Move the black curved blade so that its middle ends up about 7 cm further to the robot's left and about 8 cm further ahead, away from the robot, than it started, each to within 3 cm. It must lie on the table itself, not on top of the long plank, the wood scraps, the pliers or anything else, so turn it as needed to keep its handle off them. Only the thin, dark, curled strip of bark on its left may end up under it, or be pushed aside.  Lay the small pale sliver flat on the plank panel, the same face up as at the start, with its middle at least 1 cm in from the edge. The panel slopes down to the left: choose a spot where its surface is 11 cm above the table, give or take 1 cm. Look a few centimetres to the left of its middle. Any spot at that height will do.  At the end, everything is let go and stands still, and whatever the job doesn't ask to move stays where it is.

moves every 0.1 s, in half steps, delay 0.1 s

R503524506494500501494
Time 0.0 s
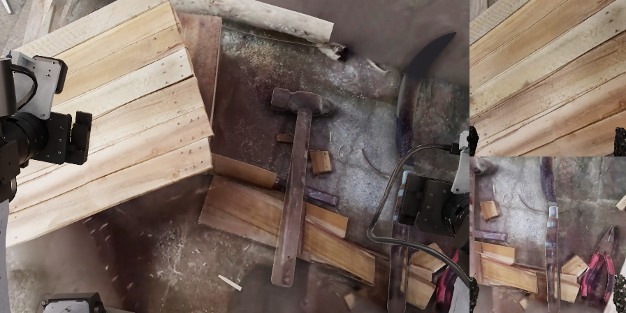C574 R573690290509589545598499482094 L438687320508586550598503479094

R506550511488502502494
R509576519481504506500
R513586524478504504500
R513582528480504504500
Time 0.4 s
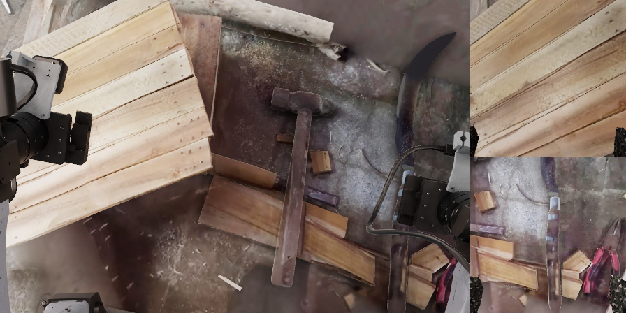C574 R574698291507593537598500482089 L438687320508586550598503479094

R513580528482504503500
R513580528482506503500
R511580526482506503500
R511584524480506504500
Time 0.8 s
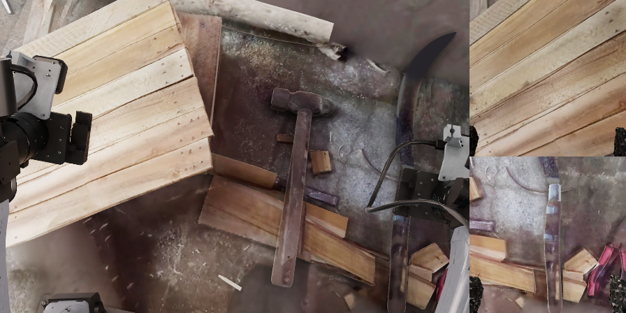C574 R576711294504597526598501481089 L438687320508586550598503479094

R510586521480506502500
R508584519480506502500
R505588515480506502500
R504588513480506504500
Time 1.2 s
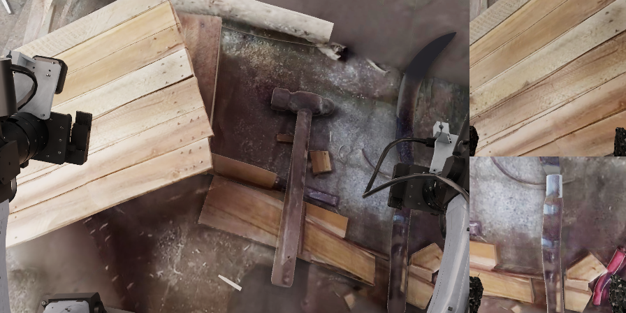C574 R578725298502599514598501479089 L438687320508586550598503479094

R504588509478506504500
R503590508482506503500
R501590504486504501500
R498584502490504500500
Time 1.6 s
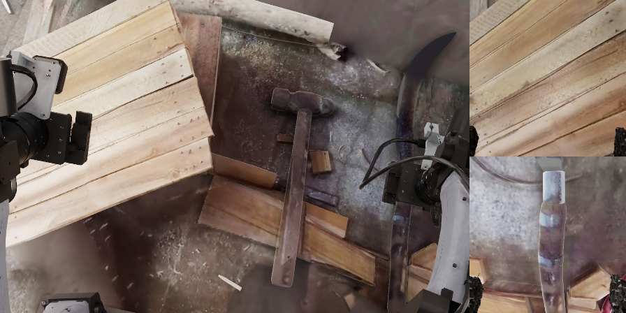C574 R579738300500600505597501477089 L438687320508586550598503479094

R498560502494502499500
R499550504
R498546502
R498548498
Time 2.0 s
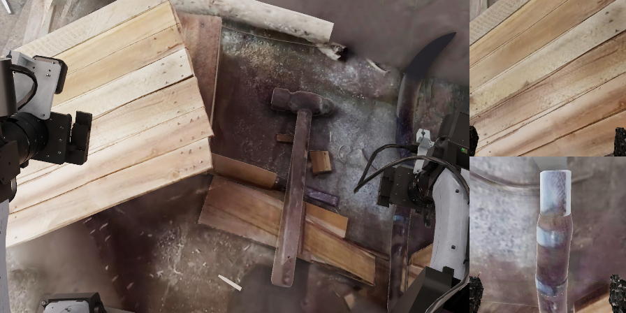C574 R579748301500600503597501477089 L438687320508586550598503479094

R495544497
R495538497
R495532497
R495530493
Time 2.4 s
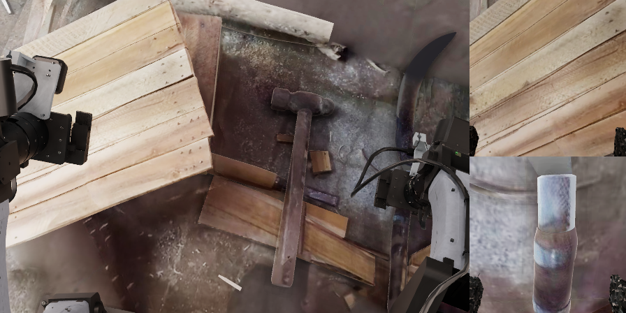C574 R579753301500600504597500477089 L438687320508586550598503479094

R492530491494502501500
R492530491494502501500
R492528491494502501500
R492522491494502501500
